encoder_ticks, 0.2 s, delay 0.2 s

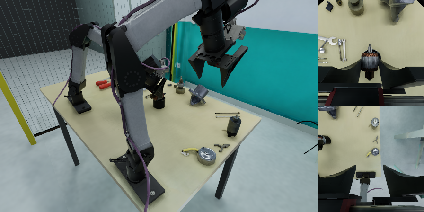R joints -11 85 111 -87 -4 -10, 273 -355 318, 48 -1 -88, 1 -100 2, 86. L joints -49 109 73 -17 -31 -34, 354 14 78, 73 -5 -69, -7 -100 0, 52. Camera -177 -644 529, 53 66 -53, 78 -63 0
1926,3015,3306,1056,1999,1931,86,1495,3293,2883,1856,1697,1662,52

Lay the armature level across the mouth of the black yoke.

1926,3015,3306,1056,1999,1931,87,1502,3320,2903,1862,1718,1677,10
